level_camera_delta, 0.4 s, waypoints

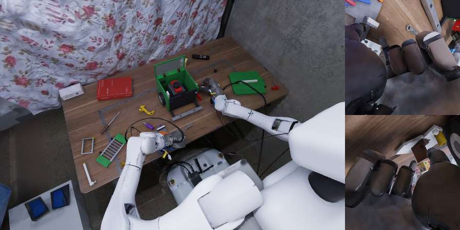R 199 923 785, -55 74 38, -58 -1 -82, 30, tips -63 -142 232, -62 -182 230, -25 -142 141, -5 -144 132, 11 -151 128. L 8 919 355, -27 87 41, 87 3 50, 34, tips -72 142 216, -72 188 220, -35 149 126, -22 154 116, -3 163 109. Camera 963, 0 86 51, 100 0 0

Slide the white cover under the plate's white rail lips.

R497504503500500500499t501499500i500500500l500500500 L500500500500500500503t500500500i500500500
